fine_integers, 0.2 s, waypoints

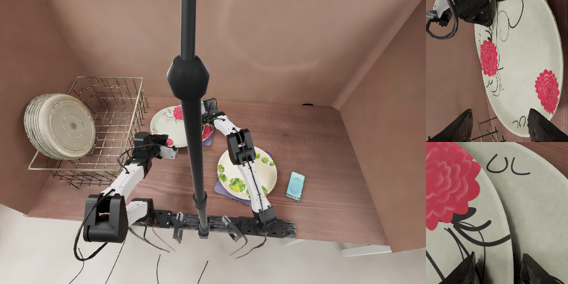R 586 86 32, 54 48 -69, 57 -81 -12, 32. L 335 217 152, 83 -23 -50, -48 14 -86, 43. Camera -180 -30 964, 54 2 -84, 8 -100 2
58580,8560,3249,-25163,-7232,-10068,3222,33477,21730,15211,-13816,18366,-10495,4313

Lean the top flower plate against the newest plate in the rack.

57970,8003,4542,-25106,-7219,-9682,4394,33563,21609,9633,-14390,18762,-10344,4186
